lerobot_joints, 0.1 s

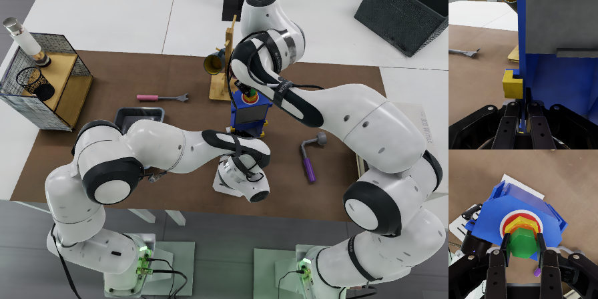R joints 11 13 26 -83 -7 93 -5, 522 -56 308, 2 -3 -100, 68 -74 3, 34. L joints -15 27 -51 -125 99 99 -138, 485 -4 90, 90 28 -34, 30 -96 -1, 7. Camera -40 12 1045, 41 1 -91, 6 -100 1
{"right_j1.pos": 11.5, "right_j2.pos": 12.6, "right_j3.pos": 25.8, "right_j4.pos": -82.5, "right_j5.pos": -7.4, "right_j6.pos": 93.4, "right_j7.pos": -4.6, "right_grip.pos": 38, "left_j1.pos": -14.6, "left_j2.pos": 26.8, "left_j3.pos": -50.8, "left_j4.pos": -124.9, "left_j5.pos": 99.3, "left_j6.pos": 99.2, "left_j7.pos": -137.9, "left_grip.pos": 7}

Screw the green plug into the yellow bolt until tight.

{"right_j1.pos": 11.4, "right_j2.pos": 12.5, "right_j3.pos": 25.9, "right_j4.pos": -82.7, "right_j5.pos": -7.4, "right_j6.pos": 93.5, "right_j7.pos": -5.4, "right_grip.pos": 0, "left_j1.pos": -14.6, "left_j2.pos": 26.8, "left_j3.pos": -50.8, "left_j4.pos": -124.9, "left_j5.pos": 99.3, "left_j6.pos": 99.2, "left_j7.pos": -137.9, "left_grip.pos": 0}
